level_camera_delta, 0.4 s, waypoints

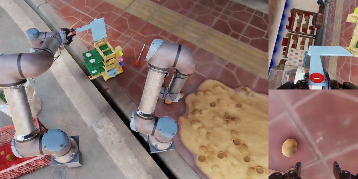R 324 1283 808, 40 89 21, -45 -1 89, 66. L -380 977 1069, 66 4 75, 10 98 -14, 33. Camera 1546, 5 85 52, 100 -6 0

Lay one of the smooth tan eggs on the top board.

R531540430494537513499 L499501500500500500467
